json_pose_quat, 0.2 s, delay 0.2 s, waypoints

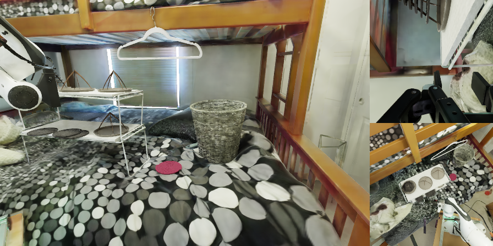R 556 -189 477, 100 2 -6, -6 3 -100, 43. Camera -498 -238 587, 77 -56 -31, -60 -80 -2
{"arm": {"position": [0.556, -0.189, 0.477], "rotation": [0.497, -0.513, 0.516, -0.472], "gripper": 0.043}}

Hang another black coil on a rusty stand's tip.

{"arm": {"position": [0.519, -0.183, 0.421], "rotation": [0.501, -0.517, 0.499, -0.482], "gripper": 0.057}}
